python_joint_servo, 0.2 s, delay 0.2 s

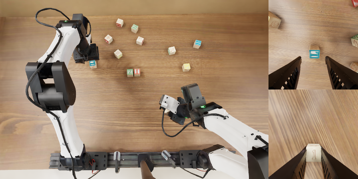R joints 18 79 25 -18 -21 -45, 205 -121 21, 17 42 -89, 92 -40 -2, 30. L joints -1 132 109 -65 -1 -9, 454 246 57, 3 0 -100, 15 -99 0, 57. Camera 65 30 786, 31 0 -95, -2 -100 -1
right.servo_j([0.306, 1.387, 0.435, -0.307, -0.363, -0.788])
right.gripper.move(0.030)
left.servo_j([-0.014, 2.312, 1.904, -1.140, -0.012, -0.162])
left.gripper.move(0.057)

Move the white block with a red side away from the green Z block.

right.servo_j([0.304, 1.390, 0.437, -0.297, -0.359, -0.802])
right.gripper.move(0.020)
left.gripper.move(0.058)
